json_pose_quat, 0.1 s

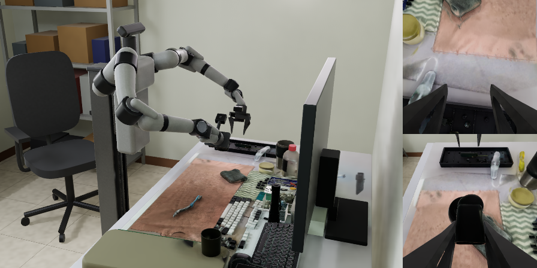R 388 58 166, -1 83 -56, 100 1 0, 35. L 380 329 128, 6 -58 -81, -99 -12 1, 56. Camera 936 -1643 863, -33 88 -34, 93 35 0
{"right": {"position": [0.388, 0.058, 0.166], "rotation": [0.334, -0.621, -0.627, -0.331], "gripper": 0.035}, "left": {"position": [0.380, 0.329, 0.128], "rotation": [0.209, 0.712, -0.631, 0.225], "gripper": 0.056}}

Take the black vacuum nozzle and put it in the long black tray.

{"right": {"gripper": 0.000}, "left": {"position": [0.381, 0.296, 0.144], "rotation": [0.236, 0.696, -0.633, 0.245], "gripper": 0.058}}
